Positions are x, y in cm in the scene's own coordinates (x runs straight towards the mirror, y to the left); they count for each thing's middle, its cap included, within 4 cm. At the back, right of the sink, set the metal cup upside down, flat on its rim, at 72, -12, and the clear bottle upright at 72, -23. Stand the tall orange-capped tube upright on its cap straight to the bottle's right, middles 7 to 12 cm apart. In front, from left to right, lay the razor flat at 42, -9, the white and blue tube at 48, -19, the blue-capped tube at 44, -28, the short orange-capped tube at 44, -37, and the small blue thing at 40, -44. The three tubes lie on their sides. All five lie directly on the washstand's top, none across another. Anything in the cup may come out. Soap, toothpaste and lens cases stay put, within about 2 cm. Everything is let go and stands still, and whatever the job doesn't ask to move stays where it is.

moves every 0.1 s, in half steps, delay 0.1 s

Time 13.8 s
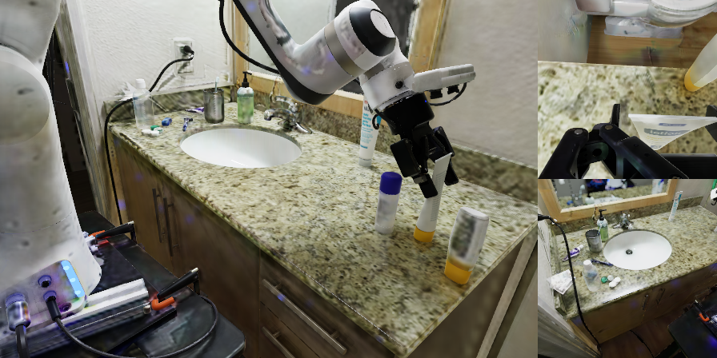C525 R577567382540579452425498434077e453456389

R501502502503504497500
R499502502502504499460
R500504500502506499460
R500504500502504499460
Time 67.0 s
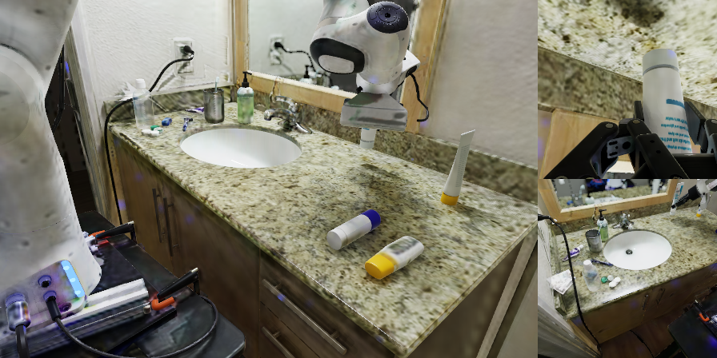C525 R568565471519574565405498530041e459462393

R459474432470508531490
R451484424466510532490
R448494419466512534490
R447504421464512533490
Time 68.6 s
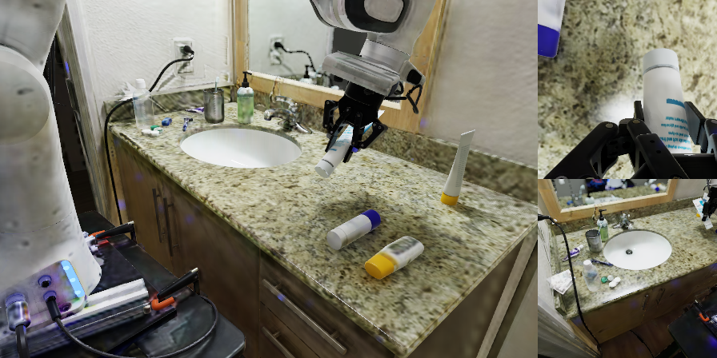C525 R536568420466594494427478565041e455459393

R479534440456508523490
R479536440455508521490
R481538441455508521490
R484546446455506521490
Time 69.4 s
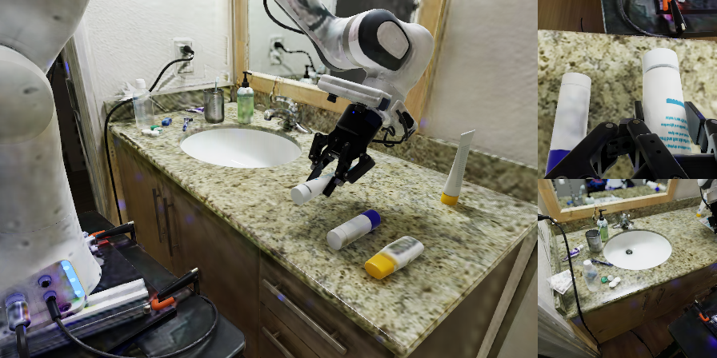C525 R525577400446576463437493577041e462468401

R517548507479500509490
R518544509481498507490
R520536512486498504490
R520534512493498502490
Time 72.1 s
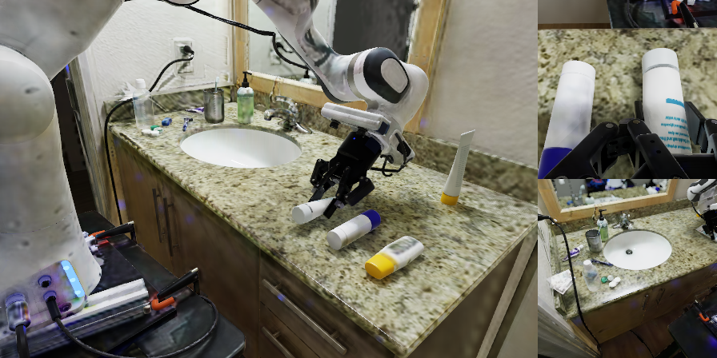C525 R526587399443567453438502578041e469480407

R501508511
R501506511
R500506508
R500506506
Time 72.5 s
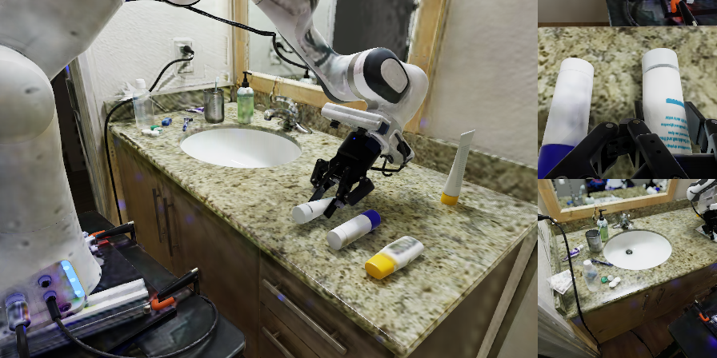C525 R526587400443568453438501578041e469481407

R501506504
R501506504
R501506504
R501506504
R501504502
hold
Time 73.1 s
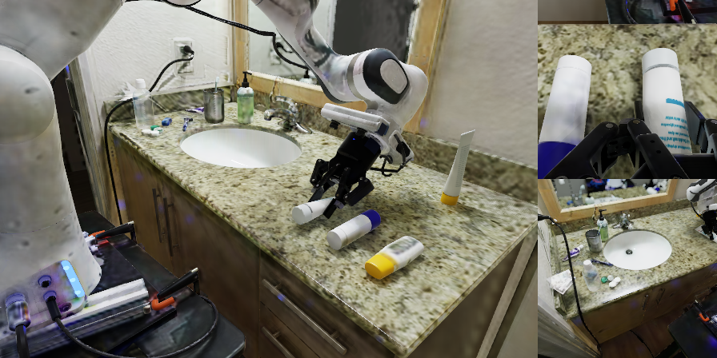C525 R526588400443568454438501578041e469481407

hold
hold
hold
hold
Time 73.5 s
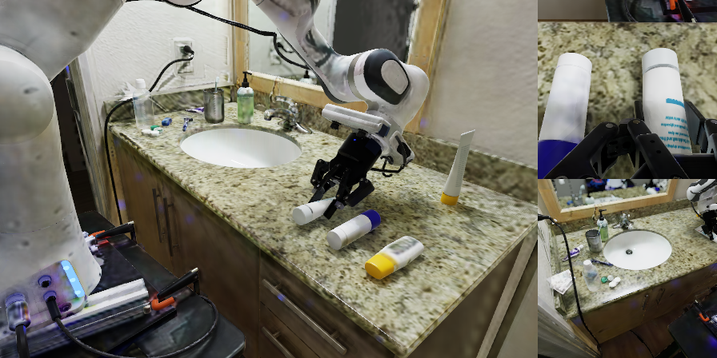C525 R527588400443568455438500578041e469481407

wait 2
R500498500498500501518
R500496500498500499518
R507466510498500499518
R514434518498500499512
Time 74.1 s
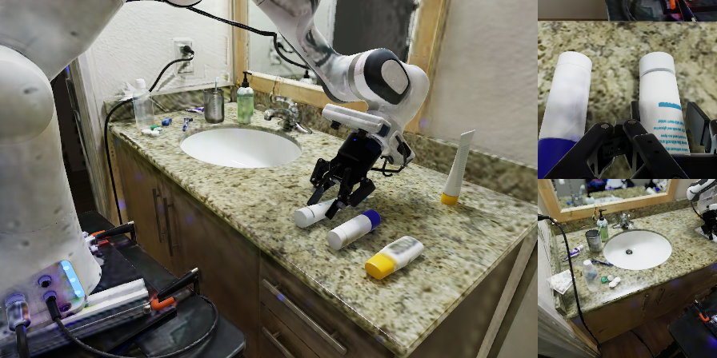C525 R527588401443568455438500578051e469481407

R500398537501504488500
R485372552503508474500
R465380565505510468500
R443396571505512466500
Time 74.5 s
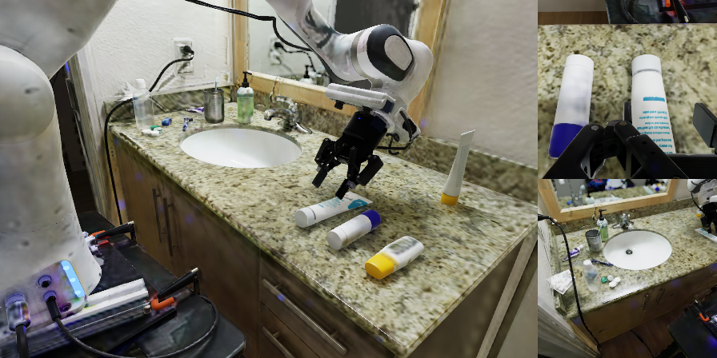C525 R530574408449575457439503579059e465475406

R432426566505512468500
R426456564504514470500
R426474564506514471500
R428482565506516471500
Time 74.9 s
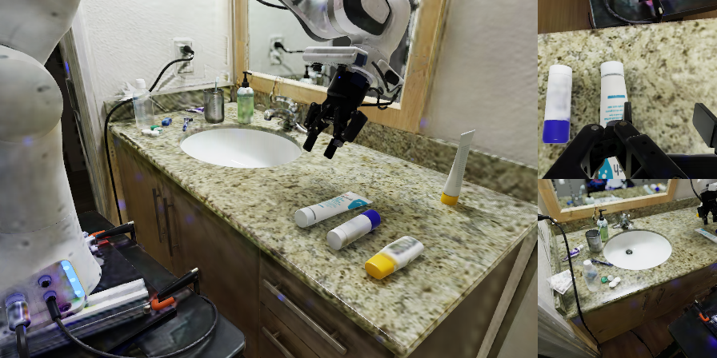C525 R524564421459583462443510582059e454463403

R427486567508516471500
R426486571508516471500
R428486571510516472500
R428488573510516472500
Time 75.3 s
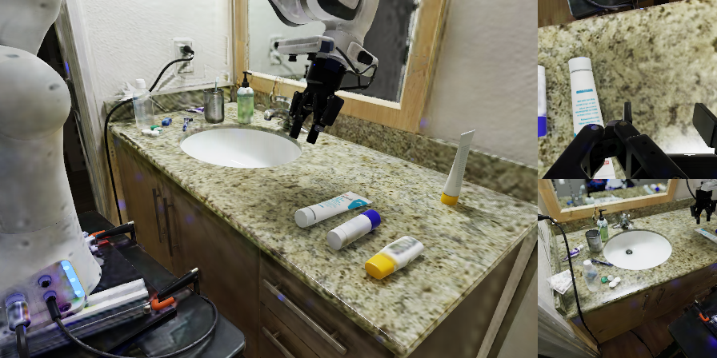C525 R518561433470589467450514585059e445456400

R428490573513516470500
R429492569512516472500
R429492567512516472500
R429492567512516472500
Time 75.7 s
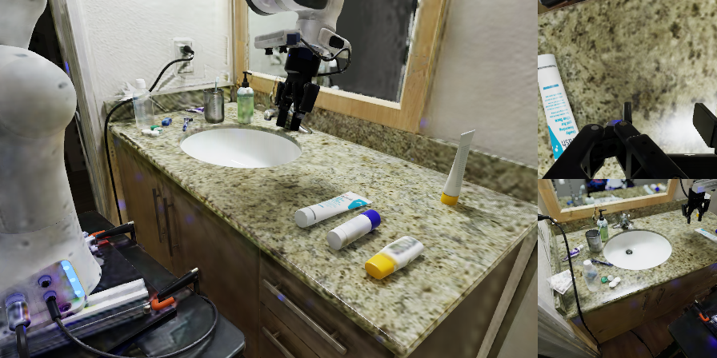C525 R510559447481595475458515589059e437451397

R432494564510514472500
R435494563510514472495
R437496563510514472495
R440496560510514472500
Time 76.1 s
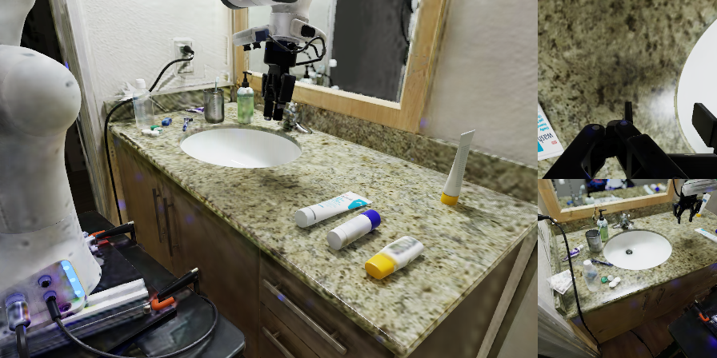C525 R502557460492598482466514593054e431448394

R440496560510514472500
R441496560512514472500
R441496560512514472500
R443496561512514472494
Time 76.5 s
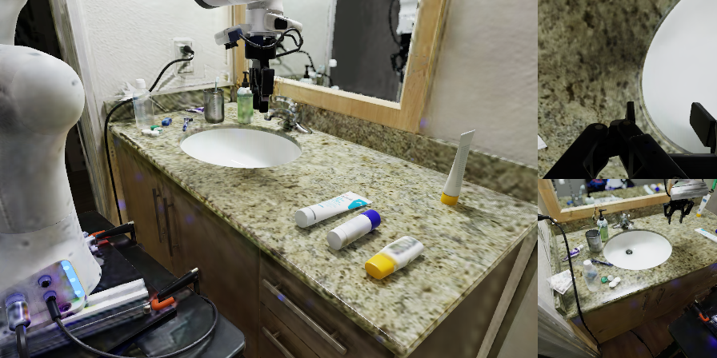C525 R495556473504599489473512596054e427446392

R443496561514514473494
R443496561513514475495
R445496562513514475500
R445496563513514475500
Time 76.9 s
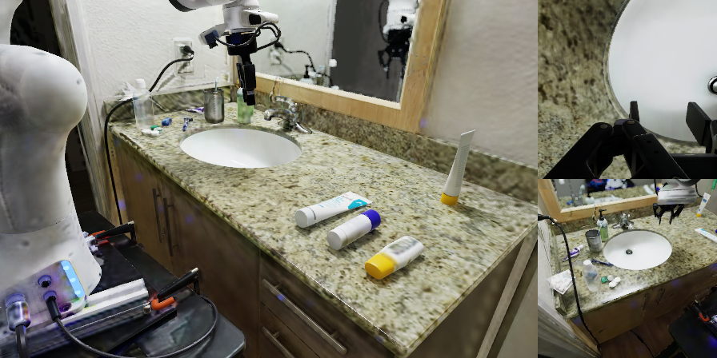C525 R488554485516599496481507598048e424446392

R447498562515514475500
R447498564515514475494
R449500565518514474494
R451502565517512476500
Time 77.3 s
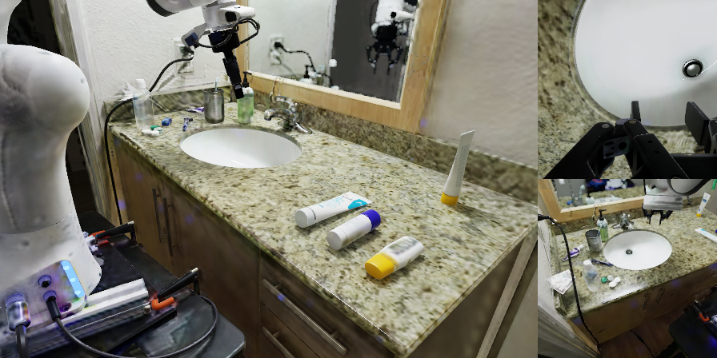C525 R481552498528596503488501599042e421446393

R451504569517512476500
R451506571517512476500
R454506574517512476500
R454504581517512478500
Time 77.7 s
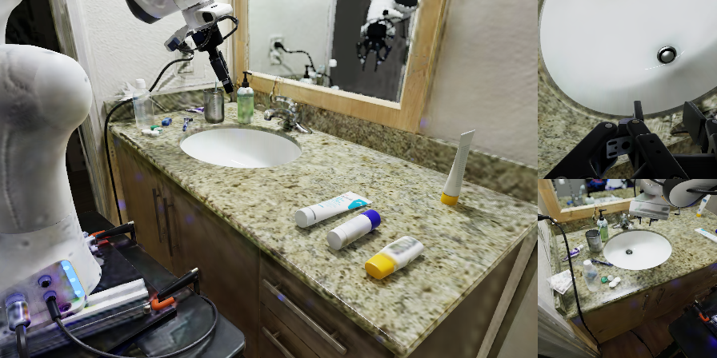C525 R473550509540591510493492599042e419446395

R457502586519512478500
R459502586519512478500
R461502589519512476500
R460502591519512476500
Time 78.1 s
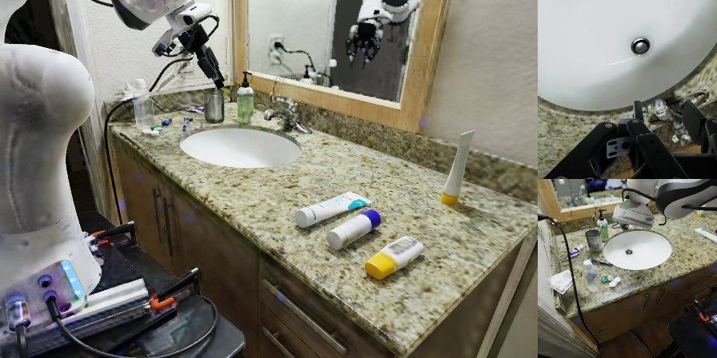C525 R466549521550585516497483599042e417448401

R460504591519512476500
R460504591519512476500
R461502589519512476500
R463502587519512476500
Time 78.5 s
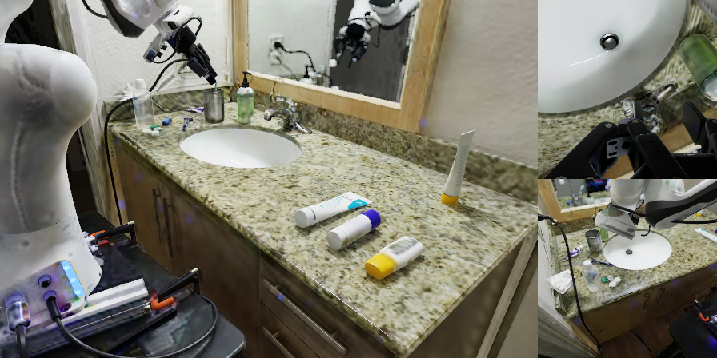C525 R459548534559577523499472596042e415452408

R468502583514510481500
R475504574508508486500
R482506564503506488500
R489506553503506490500
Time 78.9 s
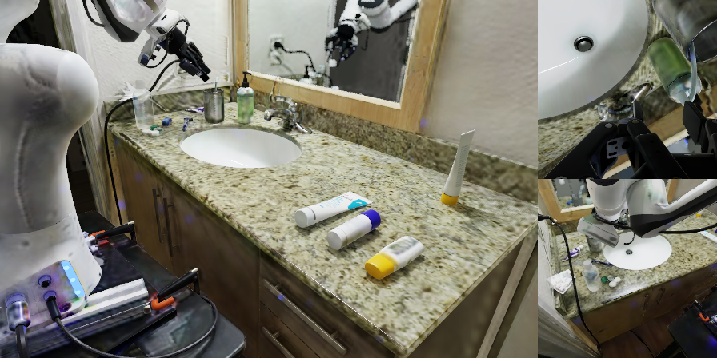C525 R453547545564572526500466594042e413456415

R492506543500504492500
R492506535500504492500
R494506523500504494500
R495508519498504493500
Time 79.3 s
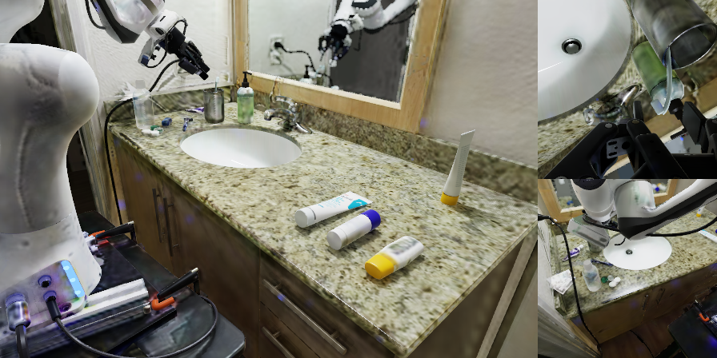C525 R452547551565571527501464593042e412460420

R496510515497502495500
R496512515497502495500
R496514515
R494514513
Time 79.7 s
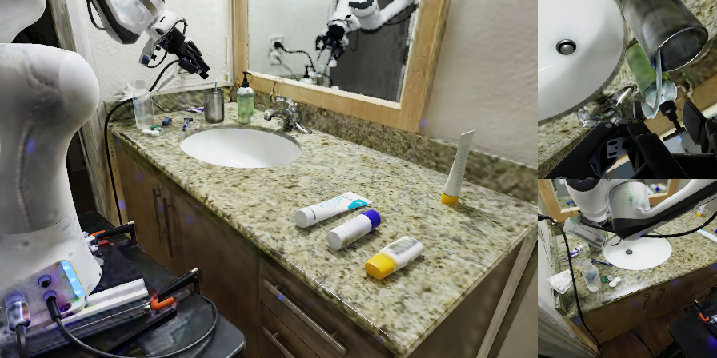C525 R452547554566570527501464593042e412461422

R495514509
R495512503
R494510498
R495510496
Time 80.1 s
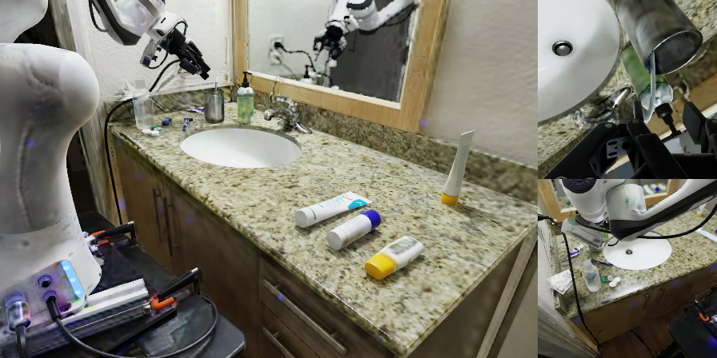C525 R452548556566570527501463593042e412463424

R493508494
R493510494
R493510494
R493510494
R494510492
R496510493
R495508495
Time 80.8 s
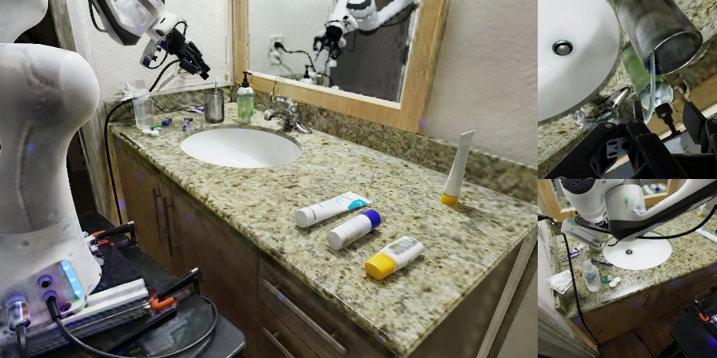C525 R452548556566570526501464593042e411463424

R497506495
R497506495
R497506495
R497506495
R497506495
R497506495
R499504498
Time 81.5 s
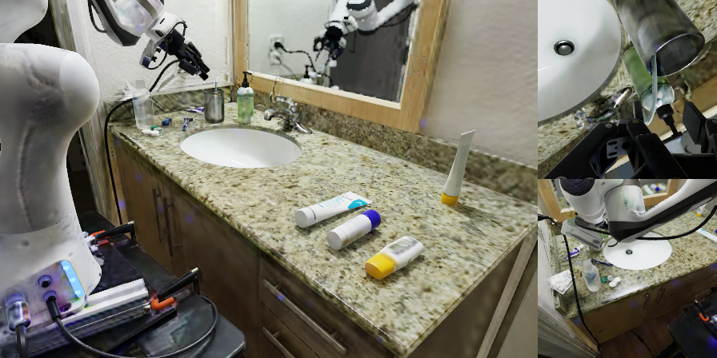C525 R451549555567570526501465594042e411463424

hold
hold
hold
hold
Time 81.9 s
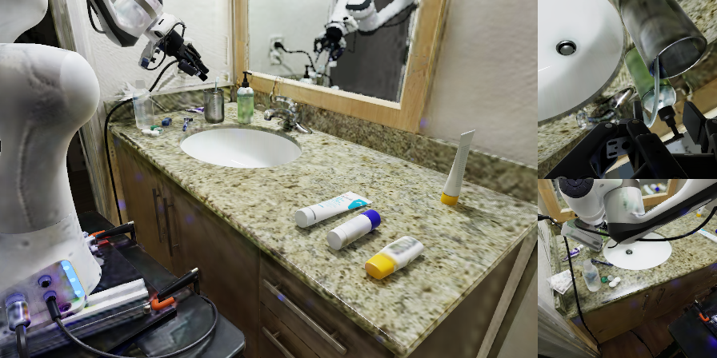C525 R451549555567570525501465594042e411464425

R517512507500494500500
R532524513500488500500
R543538518500484500500
R547546524500482500500
R545546523500484500500
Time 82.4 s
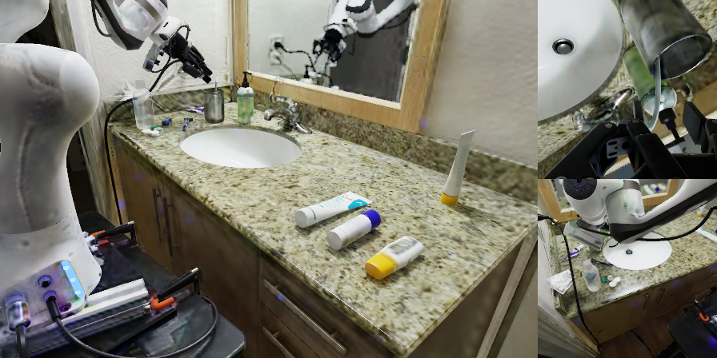C525 R456553556566570527498466594042e412465426

R538542521502488501500
R526528520502490501500
R515518519502492499500
R510508517502492499500
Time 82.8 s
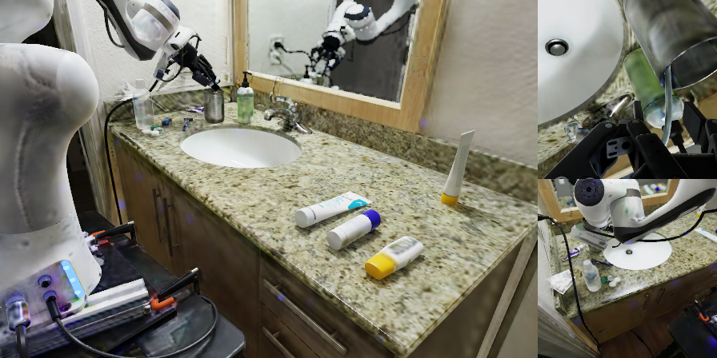C525 R461558558566570528496466594042e414467428

R506504514502492499500
R506502514502494501460
R507502512502494501460
R505502512502494501461
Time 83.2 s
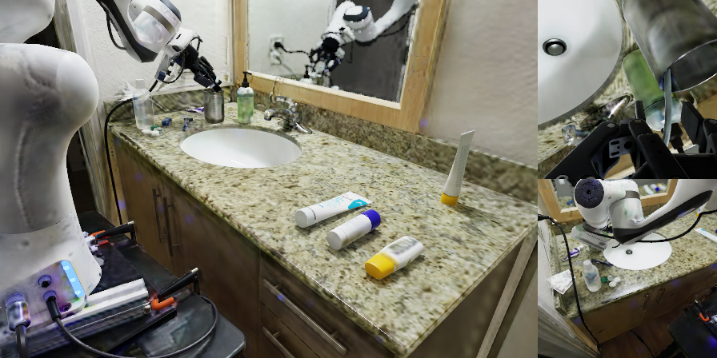C525 R461559558566570528495466594034e414468429

R504502509502494501471
R504502507502494501481
R504502507502494501490
R503508503500494500494
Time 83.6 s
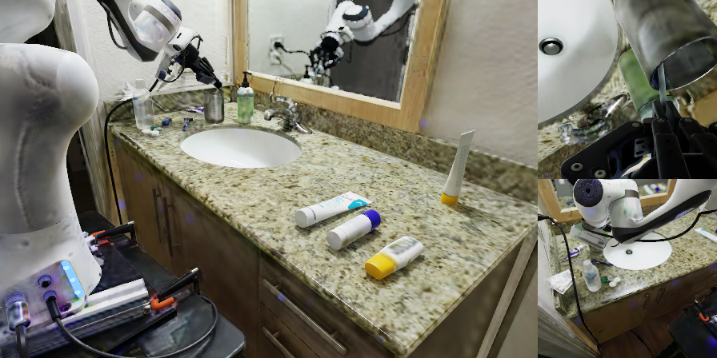C525 R461558560566569529495465594006e414468429

R503508503500494500494
R503486497500494500494
R504464493500494500494
R506426485500494500494
R506390477
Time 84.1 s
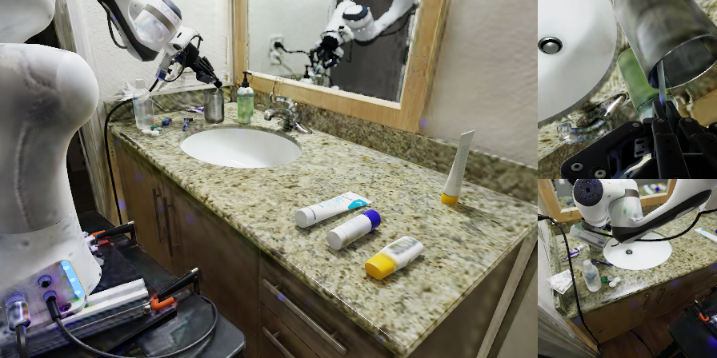C525 R462556560566569530494465594006e414467428

R505364466
R504354457
R498376456
R495404457496496505494
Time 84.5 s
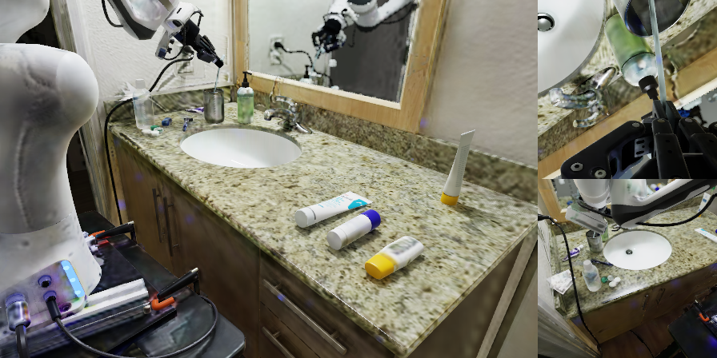C525 R464535558567568531494464593006e414462422

R491448464496496505494
R492482471496496505494
R492502475497496503494
R492510477495498503494
